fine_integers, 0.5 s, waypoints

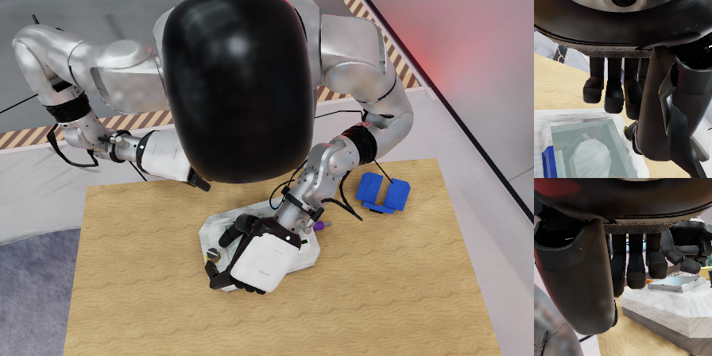R -12 -61 275, -10 60 -80, 34 77 54, 27, tips 5 93 209, -10 167 199, -14 78 131, -32 80 122, -51 87 115. L 173 -80 283, -46 -75 -47, -85 53 -3, 31, tips -57 -94 195, -71 -172 185, -50 -79 119, -66 -79 108, -83 -84 96. Camera 295 -6 895, -39 5 -92, 13 99 0
-1220,-6136,27455,-4409,-27659,-8969,2664,499,9296,20932,-972,16654,19932,-1425,7814,13082,-3182,7973,12219,-5141,8725,11525,17289,-8043,28255,10113,-18712,6443,3141,-5703,-9445,19484,-7065,-17238,18535,-4958,-7905,11888,-6564,-7859,10814,-8340,-8363,9601

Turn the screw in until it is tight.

-1266,-6181,27434,-4345,-27656,-8937,3053,493,9377,20949,-969,16585,19928,-1422,7812,13071,-3173,7967,12188,-5141,8725,11524,15795,-5180,30644,6398,-21270,4907,2794,-5704,-9449,19485,-7059,-17158,18537,-4956,-7904,11886,-6558,-7857,10804,-8333,-8361,9590
